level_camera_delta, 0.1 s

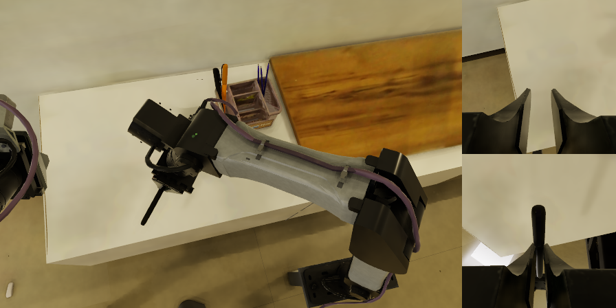R -67 645 177, -24 96 15, 88 28 -39, 9. L -272 536 184, -1 58 82, 100 0 2, 24. Camera 737, 10 93 35, 99 -10 0

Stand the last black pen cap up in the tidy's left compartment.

R492424552537485522491 L500500500500500500501
